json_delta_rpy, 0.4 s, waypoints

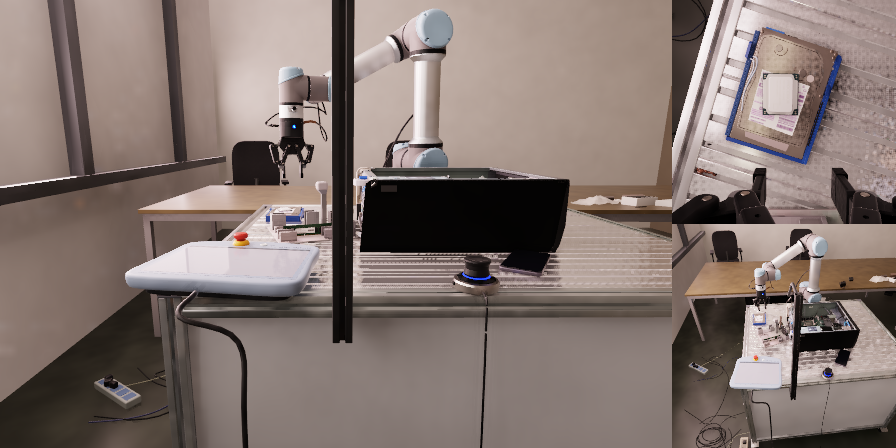R 252 -413 151, 0 0 -100, -29 96 0, 52. Camera 1559 -277 255, -98 0 -20, 0 100 0

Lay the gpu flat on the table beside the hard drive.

{"arm": {"position": {"x": 124.1, "y": 70.7, "z": 14.7}, "rotation": {"roll": -0.1, "pitch": 0.1, "yaw": 0.0}, "grip": 0.59}}
